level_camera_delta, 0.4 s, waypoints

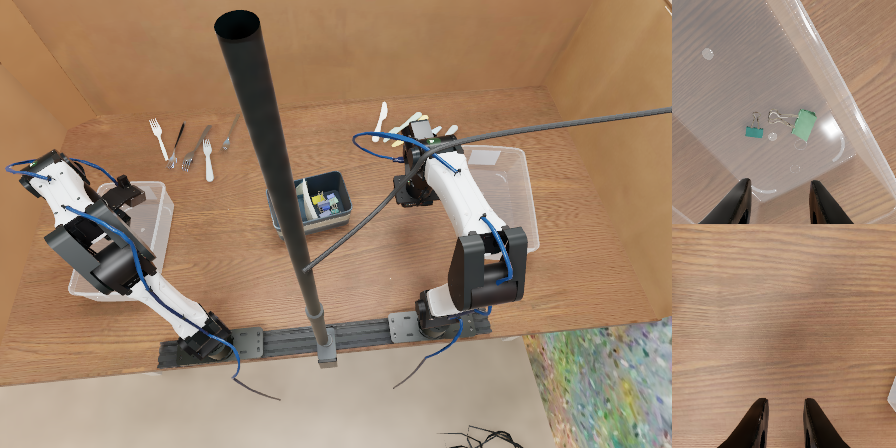R 164 801 474, -1 99 16, 100 0 10, 19. L -528 815 405, 3 100 -1, 84 -3 -53, 30. Camera 965, -2 89 46, 100 2 0

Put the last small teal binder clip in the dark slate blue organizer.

R500500500500500500501 L453530485501517503499
